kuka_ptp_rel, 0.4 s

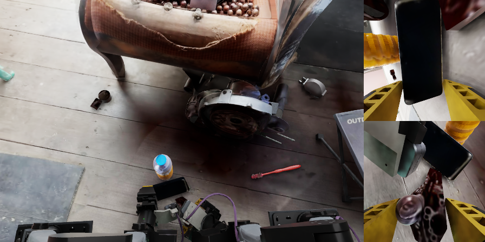R joints 94 121 30 32 20 32, 35 -36 54, 32 51 -80, 83 -56 -3, 75. L joints -94 129 40 1 -47 -5, 104 102 46, 73 -8 -68, -69 -8 -72, 69. Camera 68 16 867, 36 -4 -93, -5 -100 2

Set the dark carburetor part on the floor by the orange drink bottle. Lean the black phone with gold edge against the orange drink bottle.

R: PTP_REL {A1 -0.89, A2 3.31, A3 0.90, A4 3.77, A5 -0.08, A6 -1.06}
R: GRIP(34.8)
L: PTP_REL {A1 0.51, A2 1.01, A3 -0.37, A4 2.05, A5 0.06, A6 0.83}
L: GRIP(28.1)
